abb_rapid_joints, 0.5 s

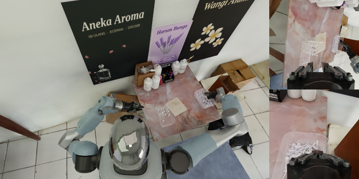R joints -140 -31 53 49 98 7 -34, 606 -600 40, 62 19 -76, 43 -89 13, 2. L joints 34 -55 -1 -124 -158 12 -72, 373 -49 197, 19 -78 -60, 35 -52 78, 24. Camera -84 -29 1249, 50 3 -86, 5 -100 -1
T_ROB_R: MoveAbsJ [-140.4,-31.4,53.1,48.9,98.3,7.4,-34.3], vmax, fine, tool0;
T_ROB_R: g_MoveTo 2.1;
T_ROB_L: MoveAbsJ [33.8,-54.8,-1.4,-124.5,-158.2,12.0,-71.6], vmax, fine, tool0;
T_ROB_L: g_MoveTo 24.0;

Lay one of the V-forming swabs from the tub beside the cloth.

T_ROB_R: MoveAbsJ [-134.1,-30.6,53.3,52.1,93.0,0.1,-33.8], vmax, fine, tool0;
T_ROB_R: g_MoveTo 0.0;
T_ROB_L: g_MoveTo 24.3;
